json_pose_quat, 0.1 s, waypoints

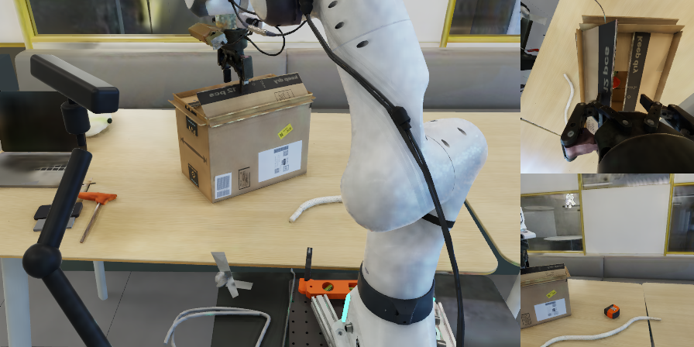R 637 322 293, 2 -1 -100, 81 59 1, 88. Camera -547 189 728, 86 5 -51, 5 -100 0
{"arm": {"position": [0.637, 0.322, 0.293], "rotation": [0.011, 0.455, 0.890, 0.002], "gripper": 0.088}}

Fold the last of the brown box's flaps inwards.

{"arm": {"position": [0.650, 0.333, 0.267], "rotation": [0.001, 0.456, 0.890, -0.001]}}
